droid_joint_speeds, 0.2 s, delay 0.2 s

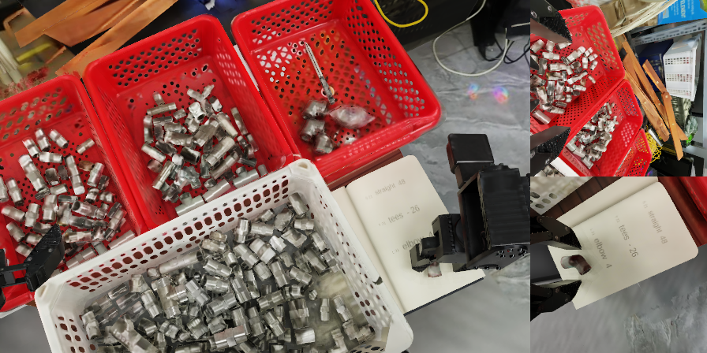R joints -60 -76 88 -129 -148 22 -72, 243 -254 47, -7 -2 -100, -18 -98 4, 21. L joints 17 11 28 -153 -12 72 -56, 382 322 183, 79 -26 -56, -31 -95 0, 82. Camera 164 31 806, 33 -5 -94, -16 -99 0

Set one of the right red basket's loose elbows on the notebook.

[-0.13, 0.01, 0.20, 0.03, 0.06, 0.00, 0.09, 1.00, 0.00, 0.00, 0.00, 0.00, 0.00, 0.00, 0.00, 0.00]
